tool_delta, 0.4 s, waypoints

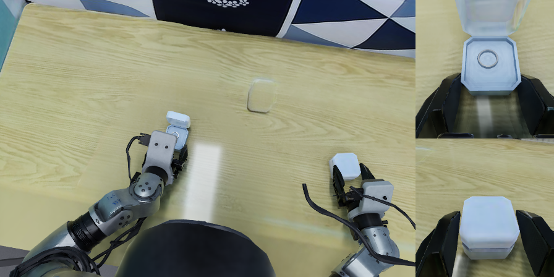R 298 663 139, -5 30 95, 100 0 5, 49. L -77 693 201, 23 60 77, 96 1 -29, 49. Camera 708, 0 95 30, 100 0 0

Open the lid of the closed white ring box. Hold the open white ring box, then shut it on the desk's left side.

R514497505515450492489 L502517497544500466489
